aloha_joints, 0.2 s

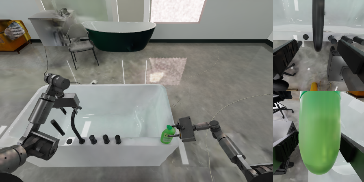R joints 111 -68 -83 -46 75 78 -106, 527 -237 159, 8 88 -47, 100 -9 1, 63. L joints 46 77 -77 -80 -14 123 -27, 590 452 312, 0 0 -100, 3 -100 0, 69. Torso joints 68. Base. Camera 58 0 1041, 71 0 -70, 0 -100 0
[0.810, 1.341, -1.340, -1.392, -0.240, 2.149, -0.469, 0.72, 1.938, -1.189, -1.448, -0.795, 1.310, 1.358, -1.846, 0.65, 0.068, 0.000, 0.000, 0.000]

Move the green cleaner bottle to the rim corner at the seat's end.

[0.810, 1.341, -1.340, -1.392, -0.240, 2.149, -0.469, 0.72, 1.930, -1.179, -1.444, -0.817, 1.315, 1.371, -1.834, 1.00, 0.068, 0.000, 0.000, 0.000]
